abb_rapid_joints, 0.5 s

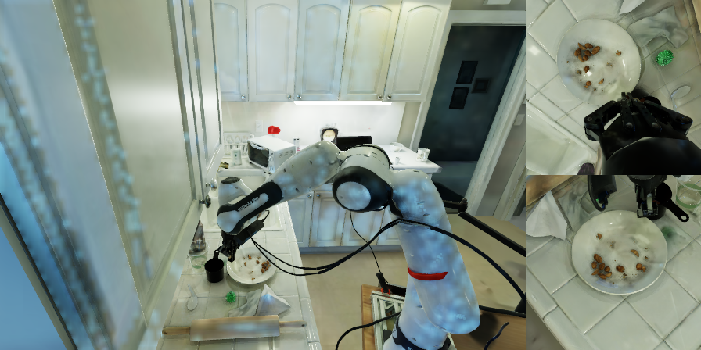R joints -4 27 -10 -106 9 134 -2, 633 -144 76, 3 2 -100, 30 95 2, 8. Camera 286 568 792, 27 -87 -41, -96 -29 0
MoveAbsJ [-4.2,27.3,-9.7,-105.8,9.4,134.4,-2.0], vmax, fine, tool0;
g_MoveTo 8.0;

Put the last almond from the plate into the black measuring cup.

MoveAbsJ [-1.6,33.7,-8.2,-91.5,6.3,125.2,-2.4], vmax, fine, tool0;
g_MoveTo 0.1;
